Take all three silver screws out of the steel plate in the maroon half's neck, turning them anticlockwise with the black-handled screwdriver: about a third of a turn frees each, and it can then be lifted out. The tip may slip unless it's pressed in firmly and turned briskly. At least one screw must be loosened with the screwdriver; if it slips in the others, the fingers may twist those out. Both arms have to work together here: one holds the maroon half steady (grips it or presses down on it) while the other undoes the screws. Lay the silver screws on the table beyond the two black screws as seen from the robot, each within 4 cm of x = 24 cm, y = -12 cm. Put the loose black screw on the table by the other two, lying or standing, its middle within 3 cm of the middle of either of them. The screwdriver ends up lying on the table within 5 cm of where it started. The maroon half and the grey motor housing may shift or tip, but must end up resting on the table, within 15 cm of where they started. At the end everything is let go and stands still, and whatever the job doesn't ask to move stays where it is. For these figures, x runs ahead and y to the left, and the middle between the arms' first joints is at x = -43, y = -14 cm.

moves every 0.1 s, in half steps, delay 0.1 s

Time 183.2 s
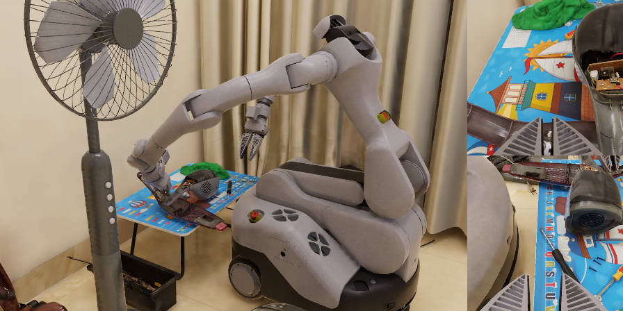C520 R507685750468579447414499550034e612585782 L429703705513569571592517466010e469585613

L504510502
L504510502
L501510503
L501504503
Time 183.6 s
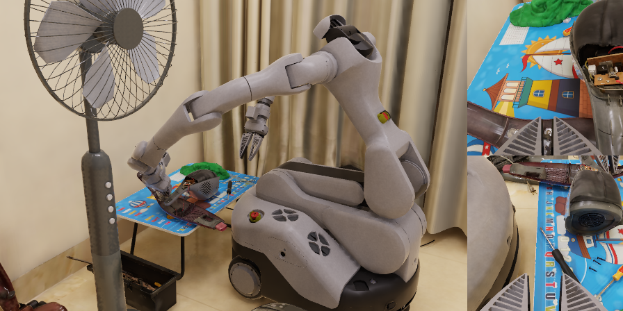C520 R507685750468579447414499550034e612585782 L429705704513570571592517466010e469586614

L503500504
L503498504
L501498503
L501498503
L501498503
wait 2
L501500503
L500502504
L501504503
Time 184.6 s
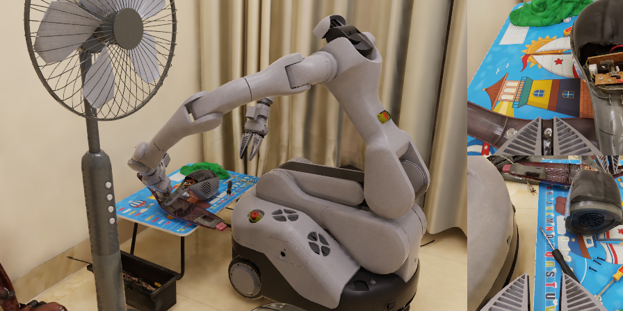C520 R507685750468579447414499550034e612585782 L429705705513569571592517466010e469587614

L502506501
L502506501
L500504500
L500504500
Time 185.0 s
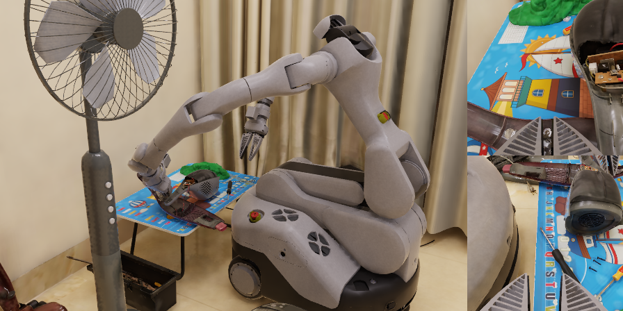C520 R507685750468579447414499550034e612585782 L429706705514569571592517466010e469587615

hold
L499504502
L499504502
hold
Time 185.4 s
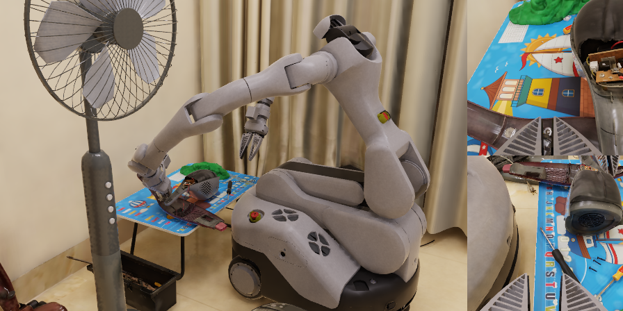C520 R507685750468579447414499550034e612585782 L429707705513569571592517466010e469588616

hold
hold
hold
L500500500500500500495
L500500500500500500495
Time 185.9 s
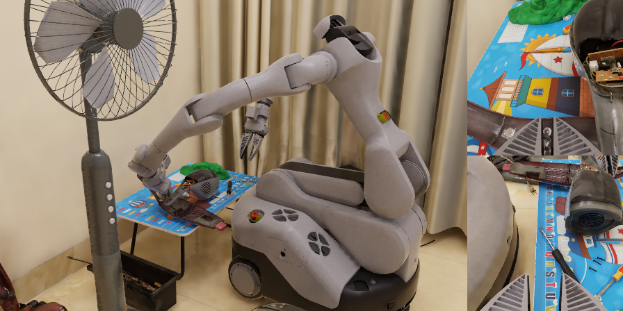C520 R507685750468579447414499550034e612585782 L429707705514569571592517466006e469588616

L500500500500500500495
hold
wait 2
L500498500500500500507
L501494498
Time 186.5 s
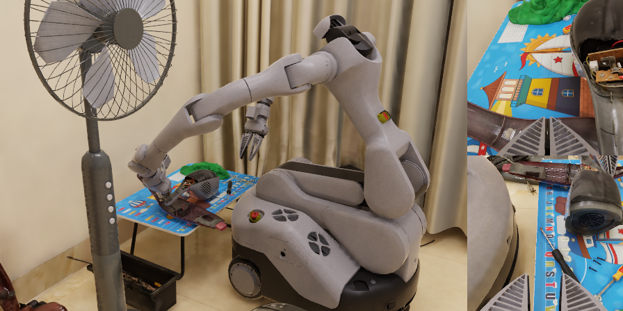C520 R507685750468579447414499550034e612585782 L429707705514569571592517466002e469588616

L499490497
L495490496
L498492495
L499492493
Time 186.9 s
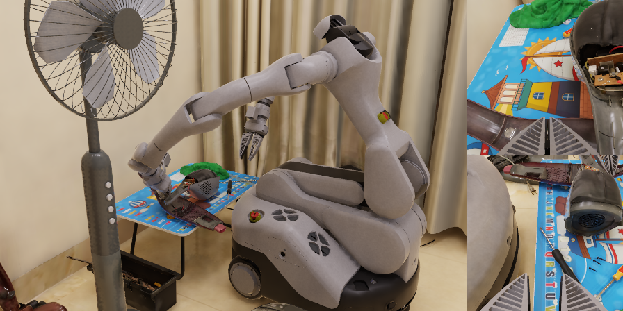C520 R507685750468579447414499550034e612585782 L430705706514569571592517466002e469586614

L499488493
L497488492
L496492494
L496498494
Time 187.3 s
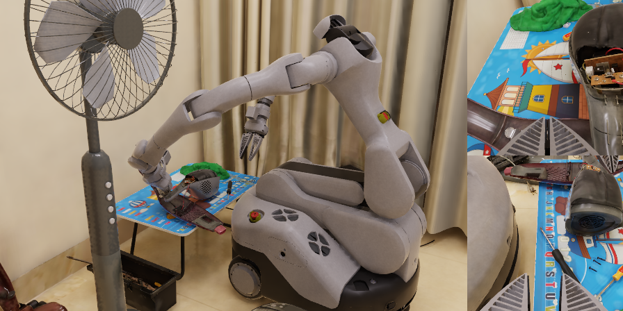C520 R507685750468579447414499550034e612585782 L430702705514569571592517466002e469584613

L500502496
L501504494
L499504493
L498504495
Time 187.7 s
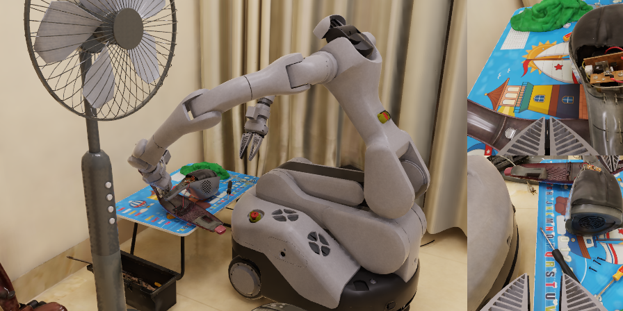C520 R507685750468579447414499550034e612585782 L430702705514569571592517466002e469584612

hold
hold
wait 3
L502504501
L501508503
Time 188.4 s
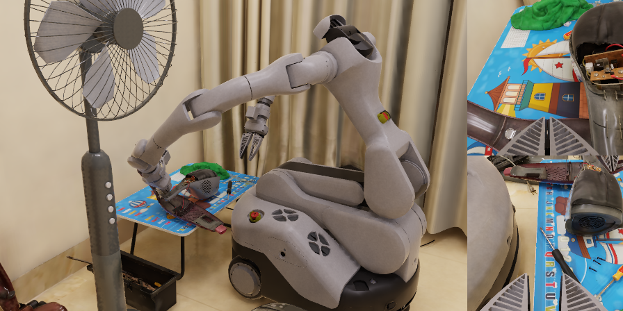C520 R507685750468579447414499550034e612585782 L429702704513569571592517466002e469584612

L501510503
L502510505
L501508507
L501506507
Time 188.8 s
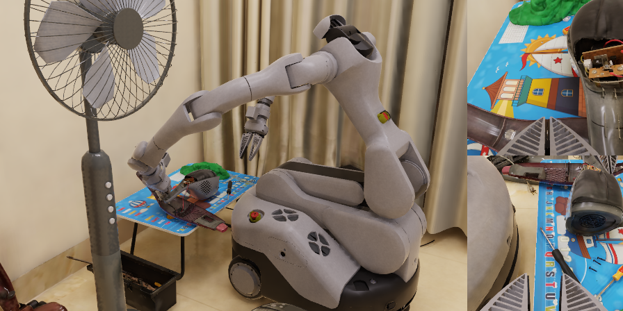C520 R507685750468579447414499550034e612585782 L429705704513570570592517466002e469586614

L501504507
L500504509
L500502509
L501498507
